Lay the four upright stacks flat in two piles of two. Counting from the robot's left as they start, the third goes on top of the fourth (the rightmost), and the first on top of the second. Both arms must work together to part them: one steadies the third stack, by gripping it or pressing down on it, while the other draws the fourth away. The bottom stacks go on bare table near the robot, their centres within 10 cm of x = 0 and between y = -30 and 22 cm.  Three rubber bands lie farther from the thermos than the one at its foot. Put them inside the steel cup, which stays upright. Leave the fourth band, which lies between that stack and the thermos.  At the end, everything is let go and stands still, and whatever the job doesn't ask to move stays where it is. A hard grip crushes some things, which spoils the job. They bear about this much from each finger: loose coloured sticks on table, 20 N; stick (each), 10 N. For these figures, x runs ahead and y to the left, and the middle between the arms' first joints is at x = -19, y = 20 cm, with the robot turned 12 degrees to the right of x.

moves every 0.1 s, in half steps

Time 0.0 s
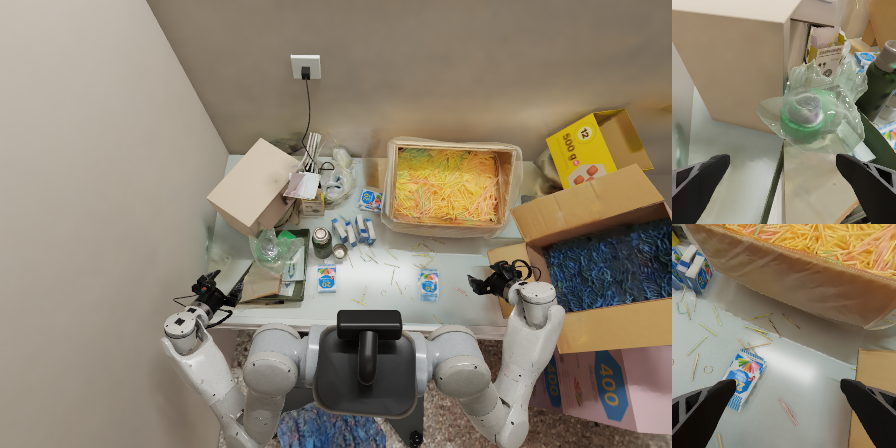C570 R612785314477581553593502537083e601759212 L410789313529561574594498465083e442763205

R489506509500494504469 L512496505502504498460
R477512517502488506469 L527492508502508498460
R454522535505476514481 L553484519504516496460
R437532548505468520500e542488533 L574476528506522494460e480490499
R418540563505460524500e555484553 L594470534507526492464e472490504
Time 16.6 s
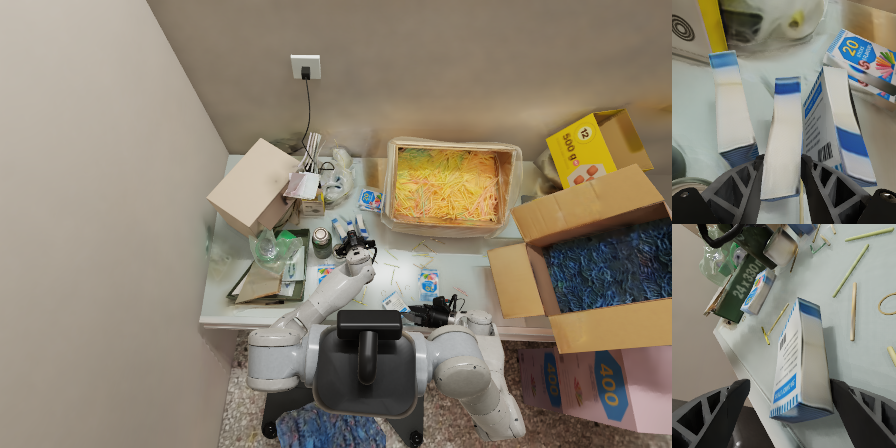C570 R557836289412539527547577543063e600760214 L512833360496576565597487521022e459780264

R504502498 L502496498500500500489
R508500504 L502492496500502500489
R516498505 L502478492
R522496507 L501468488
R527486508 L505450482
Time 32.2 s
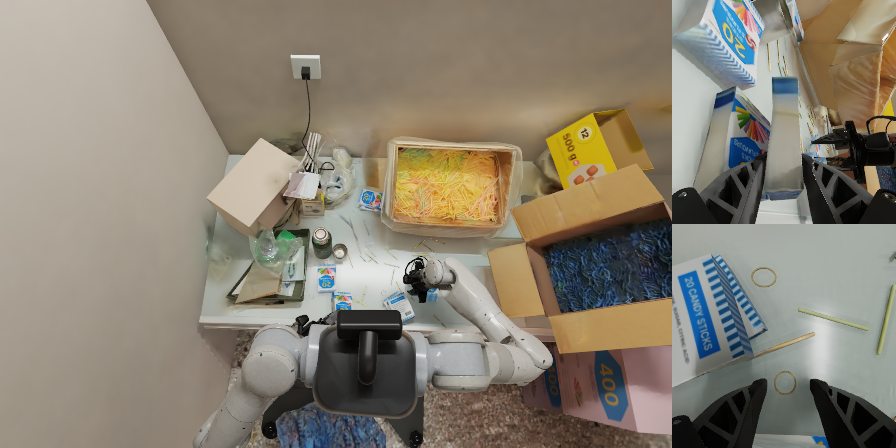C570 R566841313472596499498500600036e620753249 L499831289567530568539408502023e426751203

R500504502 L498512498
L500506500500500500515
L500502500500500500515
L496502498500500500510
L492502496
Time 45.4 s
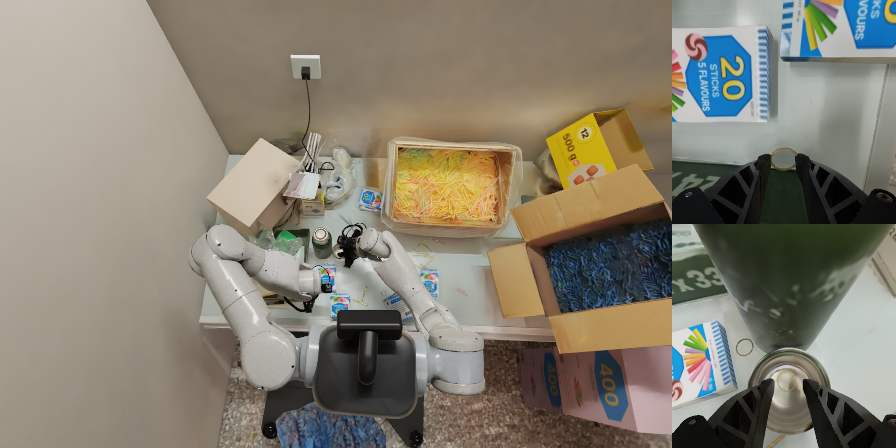C570 R501832345451586515530500596025e574777269 L471835305500600500503500400019e426708311

R552458493500506500540 L509496509502504504490
R571456490502508500540 L517492521502510506490
R589460484502508502532 L541482544505520512490
R601466482500510502513 L554476563507526518490
R613468483502512500500 L571472586509528517490
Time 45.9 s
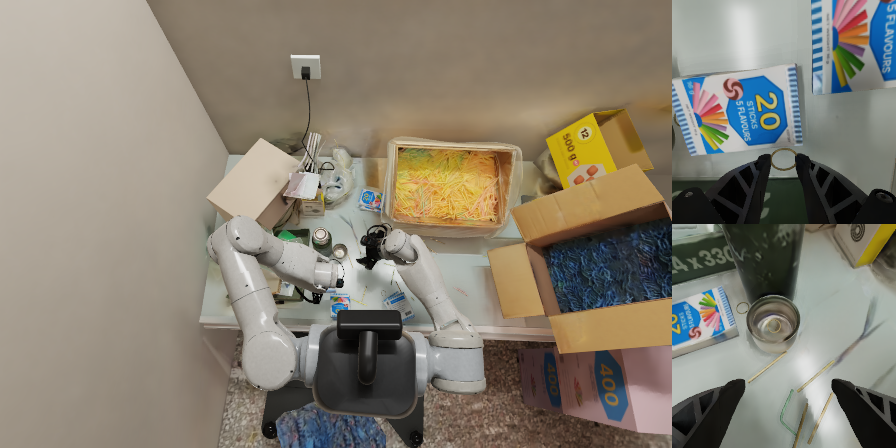C570 R522822342451585519536500593070e588775261 L480832314489599504487502401019e439706316

R615468483502512500500 L574472598507528520490e632458530
R615470481500512500500e553482443 L575472610505522516490e633456518
R617470483500514500500e549478443 L571472614503516512490
R617470483502514502500 L554486603500510508490
R617470483502512500500 L544500589500506506490
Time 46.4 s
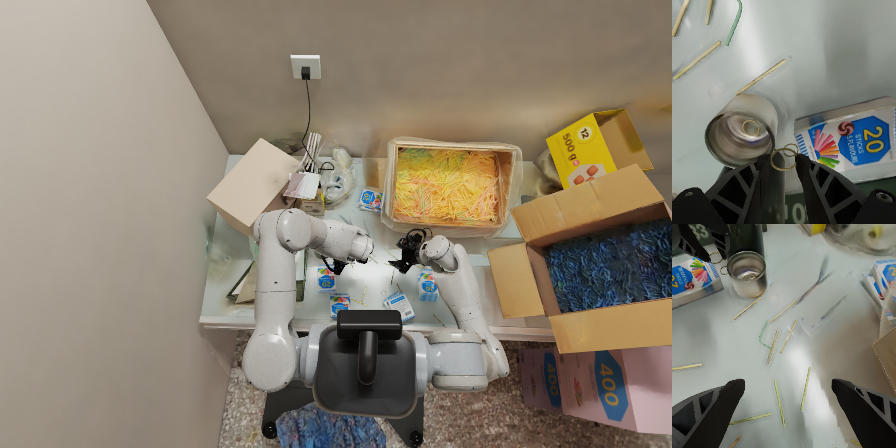C570 R552814337452584525546500589070e602770247 L497827339479597507471500404019e466700320

R617472481500512500500 L522522563500502506490
R619472481500514500500 L513534543
R607476483500512500500e546456459 L497538520
R591478486500510500500e546454467 L495536510
R569488490500508498500 L496528502
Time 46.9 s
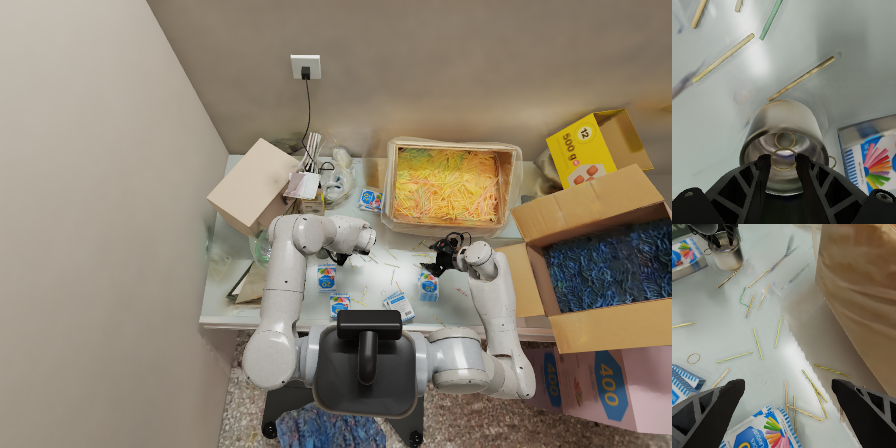C570 R577807333454584529554500584070e612761237 L498835347477597507471500404019e473707320

R546492493 L498518502
R522496495 L500506502500504500514
R508500500e518480495 L502502500500504500506
Re520478497 L506492498
R504504498 L506482498
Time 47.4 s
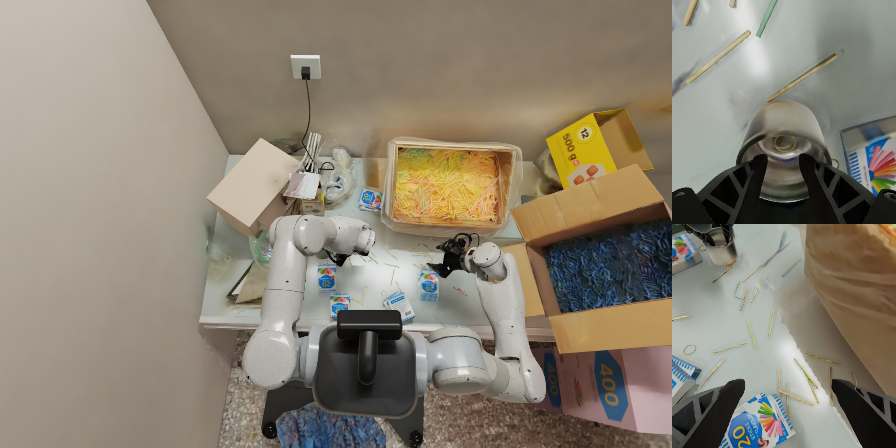C570 R581806332454584530555500584070e615757236 L498835347477597507470500405025e473708320

R502504498 L516470493
L523462487498504496500
L542464469493512490510
L555470455491518487510
Re512486497 L572488435487528481506
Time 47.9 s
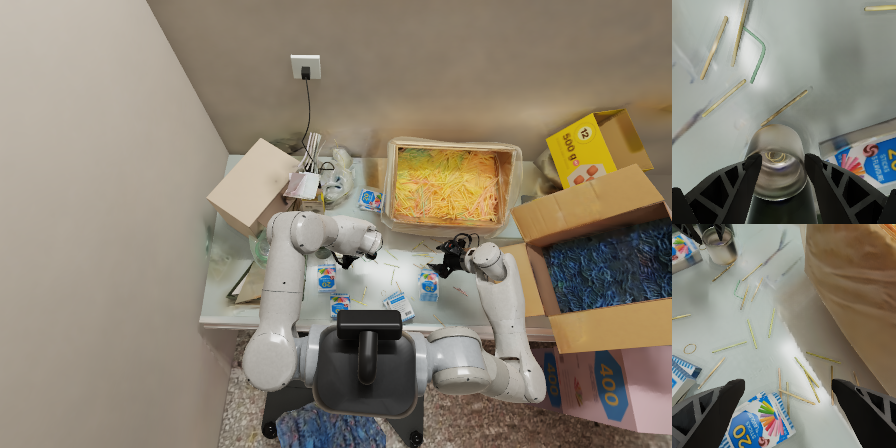C570 R582806332454584530555500583070e615756236 L507827340485599505460498408034e473702320

Re514484497 L583500423483534477500
L591506412480538475500
L595508410480538473500e500524502
L589512410482536475500e500536504
L585514415482532475500
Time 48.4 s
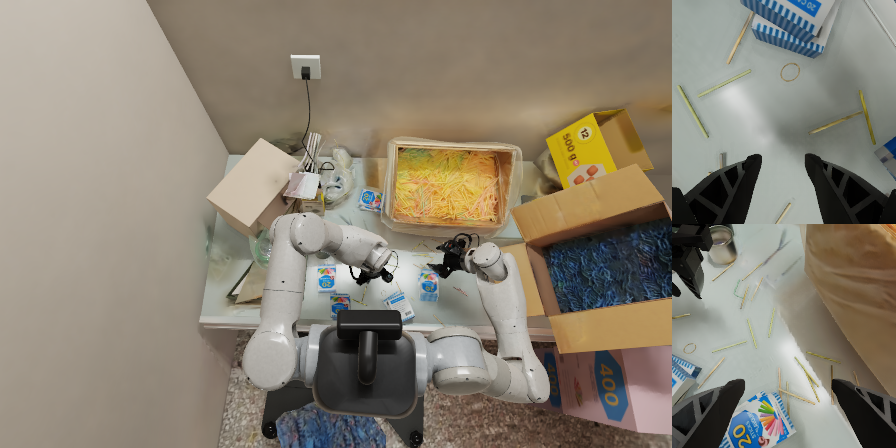C570 R582806332455584530555500584070e617755236 L528829321505600492435498424034e474705320

L570526430485528479500
L557536444489522485500
L534544466494512492500
L517546481496506496500e506552496
L506536494e496544498
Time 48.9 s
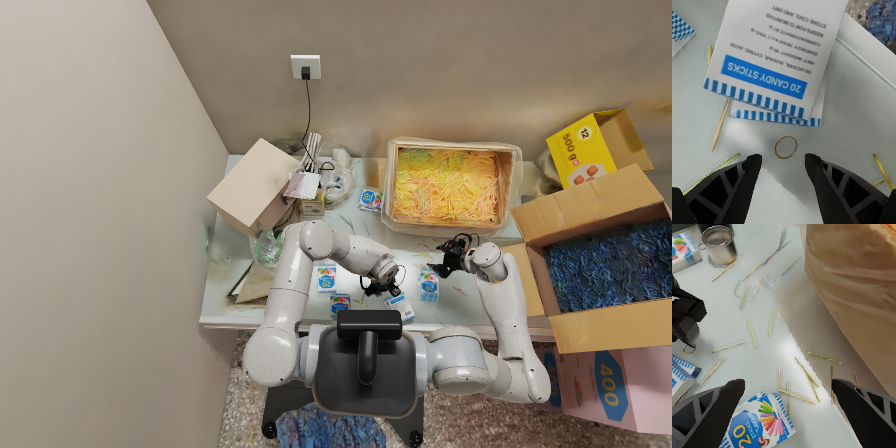C570 R582806332455584530555500584070e617755236 L541839309515597482422500437034e478716319

L506524494
L506510498
Re506492498 L502504496
Re506492498
hold
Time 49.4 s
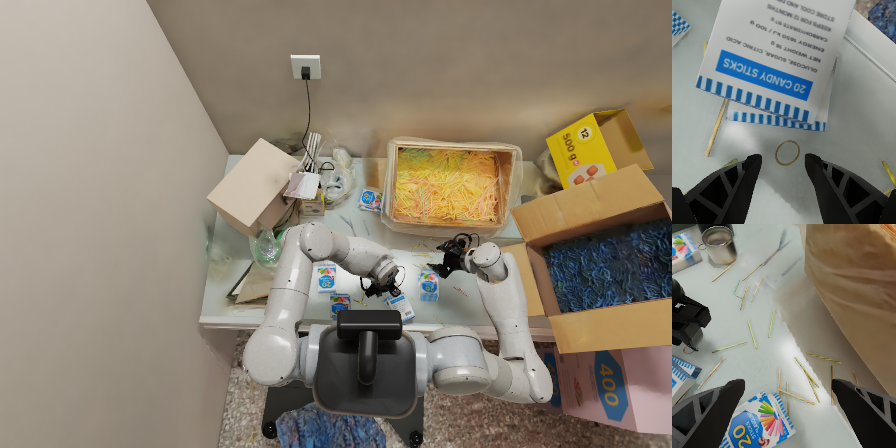C570 R582806332455584530555500584070e618754236 L541841309515597481423500436034e478719319

hold
hold
hold
hold
hold
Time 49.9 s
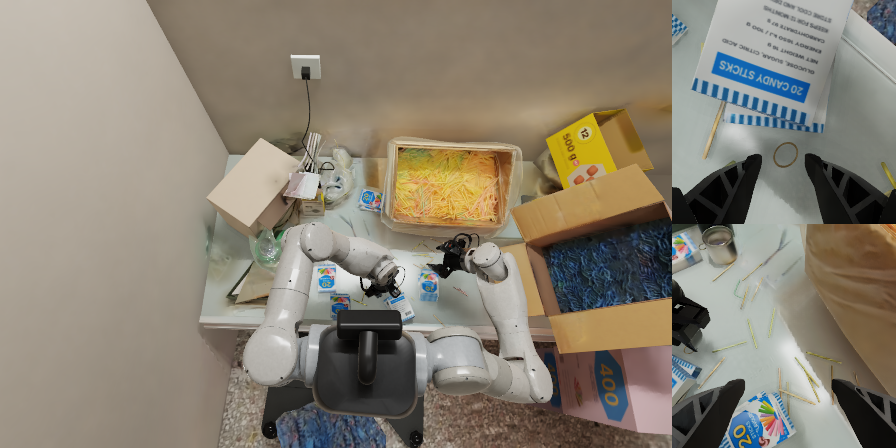C570 R582806332455584530555500584070e618754236 L541841308515597481423500437034e478719319

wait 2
L500502500
L500504498
L500506496
L500508496
L498506498
L498506502
L500508502e490516501
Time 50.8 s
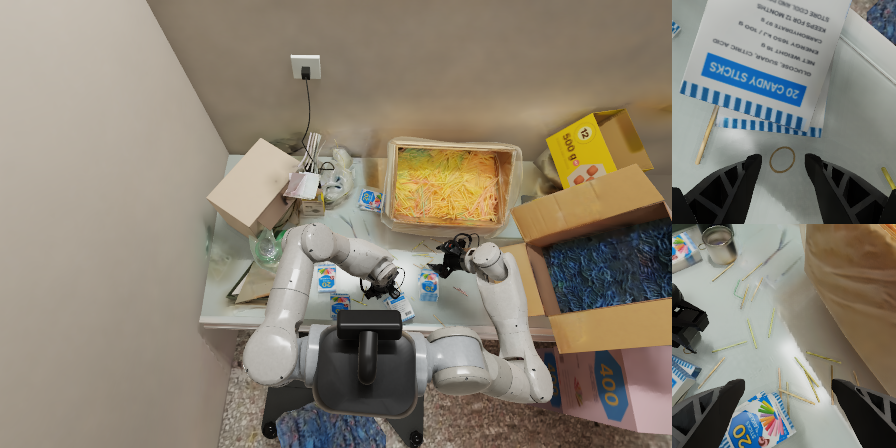C570 R582806332455584530555500584070e618754236 L541843307515597481423500437034e479720318

L500506502e490516501
L500504500
L500506504
L500508502
L500506502
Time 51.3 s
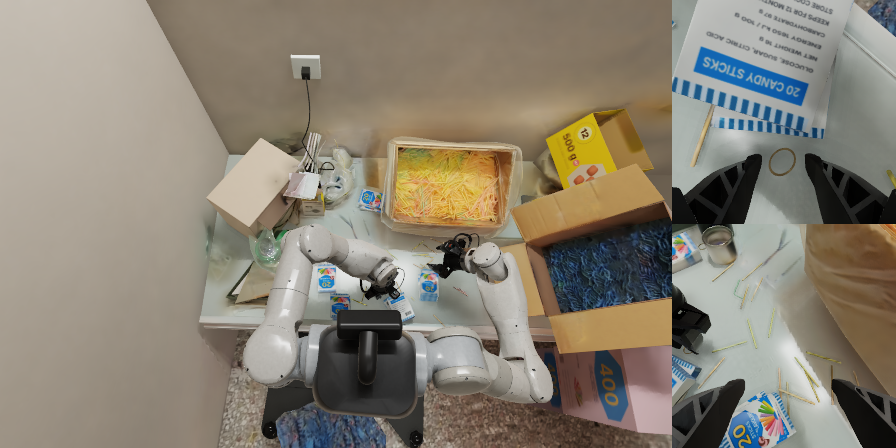C570 R582806332455584530555500584070e618754236 L541844307515597481423500437034e478723318

L500506502
L500506502
L500500500
hold
L500498500
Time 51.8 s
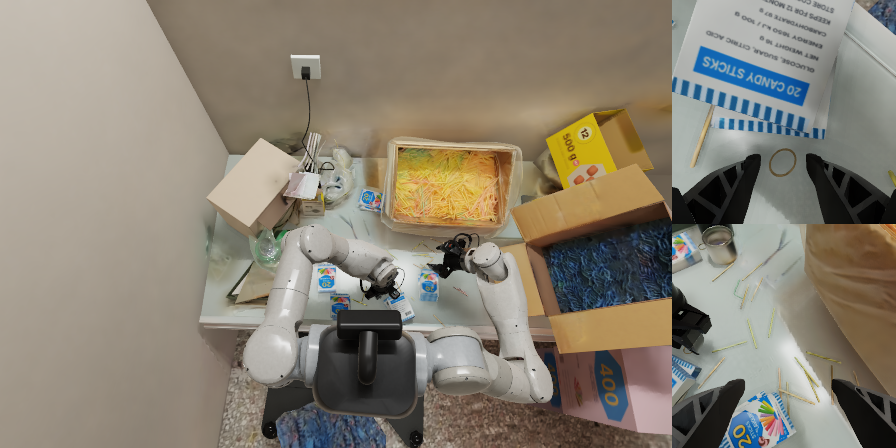C570 R582806332455584530555500584070e618754236 L541844307515597481423500437035e478723318

hold
L500500502500500500475
L500502502500500500475
L500502502500500500486
L500502500500500500492
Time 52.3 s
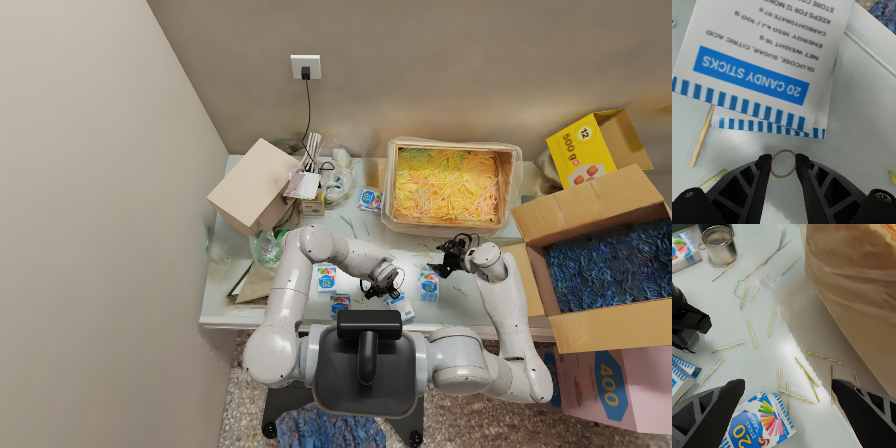C570 R582806332455584530555500584070e618754236 L541844307515597481422500437019e477723318

L500494500500500500492
L500488500500500500492
L500460502
L500434502
L502454502e476478507
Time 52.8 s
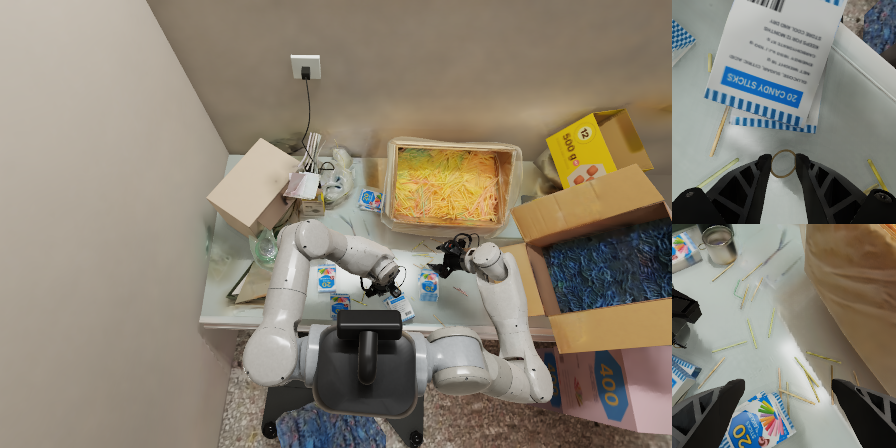C570 R582806332455584530555500584070e618754236 L541836308515597481422500437019e476717319

L500488498e484504503
L498502496
hold
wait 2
L491496509502496502490
L481494519504492506490
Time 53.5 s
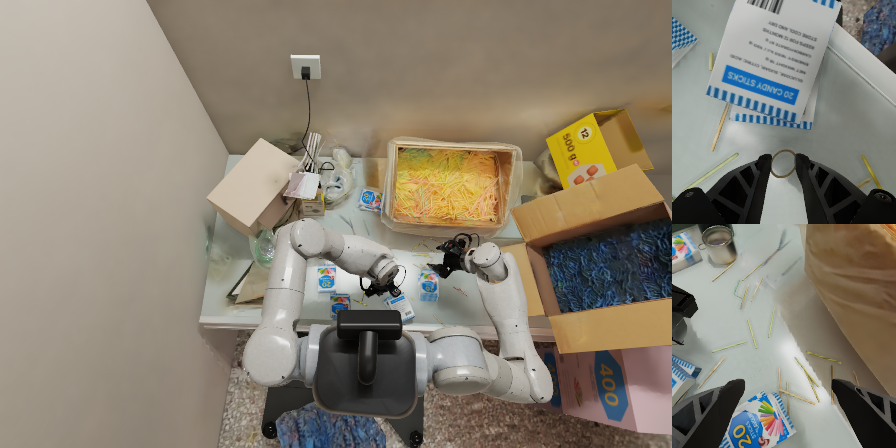C570 R582806332455584530555500584070e618754236 L540835309514597482424499436019e473717320

L462488538507484512490
L447484551509478515490
L432480568513472519490
L422478575515470523490
L417478579517468523490e462486502
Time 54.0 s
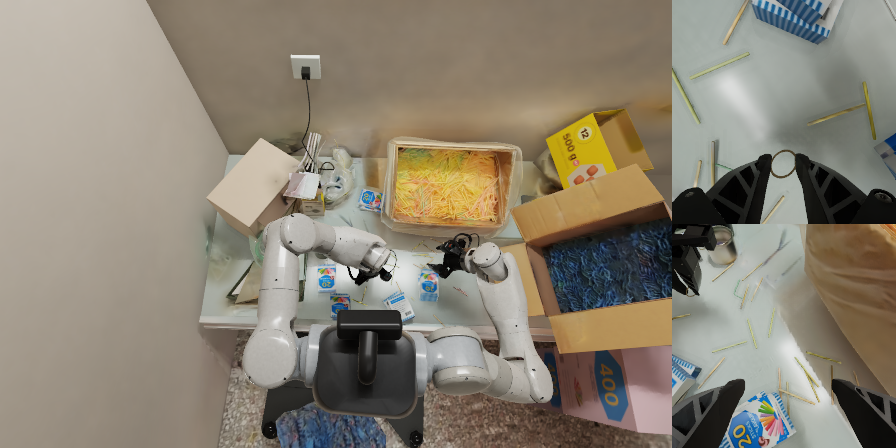C570 R582806332455584530555500584070e618754236 L523830325500600495441496419019e467711321

L419478577517468523490e464492502
L422478573515468523490
L427478577515468521490
L432494568513474517490
L439508554511480515490
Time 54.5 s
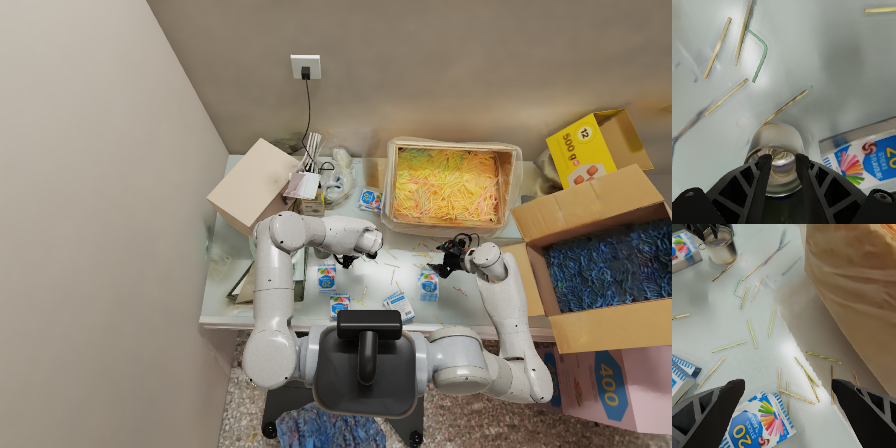C570 R582806332455584530555500584070e618754236 L504827343481598506465499406019e462710321

L458526533507486510490
L471538520502492506490
L481540509
L490534507
L494524502e516506499
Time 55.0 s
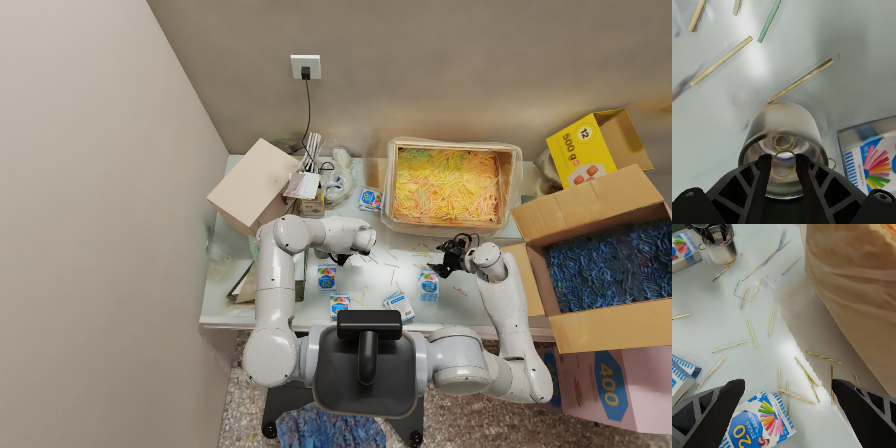C570 R582806332455584530555500584070e618754236 L498835346477597506470499405019e463715321

L496514502e516498499
L496504506502500500514
L498500504502500500506
L500492500
L502484500
